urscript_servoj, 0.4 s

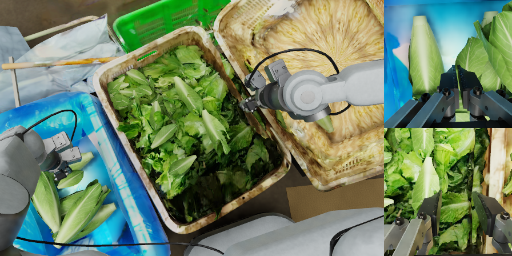R joints -129 -46 88 123 150 -17 54, 441 -87 536, 35 12 -93, 25 -97 -3, 39. L joints 116 50 -23 -83 -58 -3 38, 424 505 422, -1 5 -100, -98 -19 0, 3. Camera 155 176 1378, 29 -9 -95, -30 -95 0
servoj([-2.2594, -0.7967, 1.5393, 2.1384, 2.6225, -0.2881, 0.9376]) # right
rq_move(156) # right
servoj([2.0207, 0.8707, -0.4019, -1.4425, -1.0196, -0.0524, 0.6628]) # left
rq_move(248) # left

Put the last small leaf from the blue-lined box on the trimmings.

rq_move(154) # right
servoj([1.7470, 0.9770, -0.3782, -1.6493, -1.0971, 0.0816, 0.7522]) # left
rq_move(255) # left
